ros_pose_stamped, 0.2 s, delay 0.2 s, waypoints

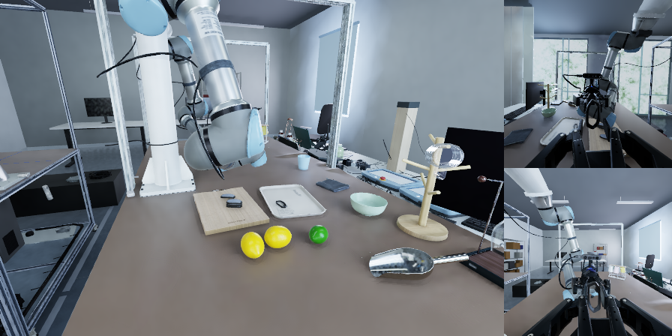R 345 -31 309, 2 100 0, 100 -2 -1, 30. L 344 -3 279, 1 -100 -2, -100 -1 6, 46. Camera 49 -1247 464, 29 91 -31, 95 -31 0
right_pose: {position: {x: 0.3451, y: -0.0309, z: 0.3090}, orientation: {x: -0.505, y: -0.494, z: -0.502, w: 0.499}}
right_gripper: {position: 0.0305}
left_pose: {position: {x: 0.3443, y: -0.0029, z: 0.2788}, orientation: {x: 0.524, y: -0.485, z: 0.482, w: 0.508}}
left_gripper: {position: 0.0455}

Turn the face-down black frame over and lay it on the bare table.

right_pose: {position: {x: 0.3445, y: -0.0311, z: 0.3087}, orientation: {x: -0.508, y: -0.495, z: -0.501, w: 0.496}}
right_gripper: {position: 0.0000}
left_pose: {position: {x: 0.3440, y: -0.0070, z: 0.2788}, orientation: {x: 0.524, y: -0.485, z: 0.483, w: 0.507}}
left_gripper: {position: 0.0456}
